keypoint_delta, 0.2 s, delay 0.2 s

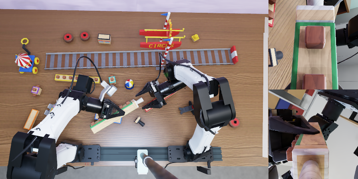R 49 769 174, -88 23 -41, 47 48 -74, 60. L -36 766 127, 92 36 -16, 27 -87 -42, 31. Camera 912, 2 96 28, 100 -2 0

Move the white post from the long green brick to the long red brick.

R488496491497496503501501496 L500500500492527513508473487
